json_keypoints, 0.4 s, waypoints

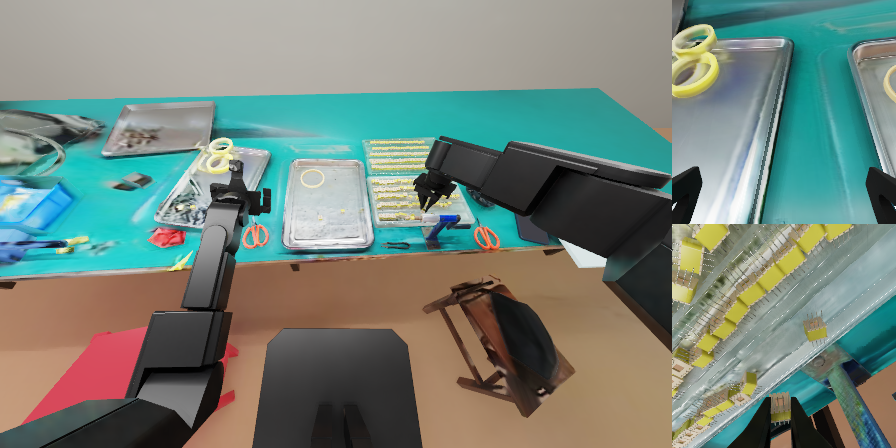R 599 -258 64, -26 1 -97, -62 -77 16, 11. L 612 270 119, 85 9 -52, 1 -99 -16, 99. Base. Camera 220 24 596, 51 -1 -86, 0 -100 2
{"right": {"points": [630.3, -259.2, 180.3, 608.9, -246.2, 61.9, 589.4, -270.2, 66.9]}, "left": {"points": [509.4, 258.8, 181.4, 612.2, 211.2, 109.9, 610.8, 328.7, 128.6]}, "base": [0.0, 0.0, 0.000]}

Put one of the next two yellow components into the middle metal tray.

{"right": {"points": [633.1, -115.3, 199.0, 623.2, -104.2, 79.2, 612.9, -128.8, 80.7]}, "left": {"points": [509.4, 258.7, 181.2, 612.2, 211.1, 109.7, 610.7, 328.6, 128.4]}, "base": [-0.1, -0.2, 0.000]}
